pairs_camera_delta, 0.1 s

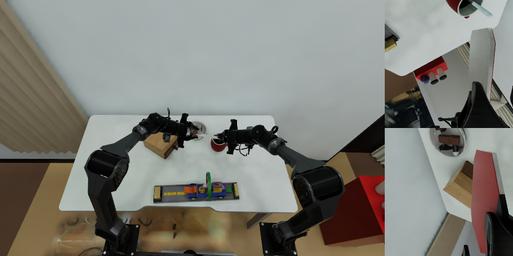R 128 39 914, -52 3 86, -14 98 -12, 5. L 12 24 913, 73 18 66, 13 -98 13, 30. Camera 1065, -1 -57 -82

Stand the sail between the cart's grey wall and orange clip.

R: position x=-2 y=+2 z=-4 rotation rx=-0.5 ry=-0.6 rz=+0.2 grip=-5 | L: position x=+2 y=+3 z=-1 rotation rx=-0.2 ry=+0.2 rz=+0.3 grip=+1
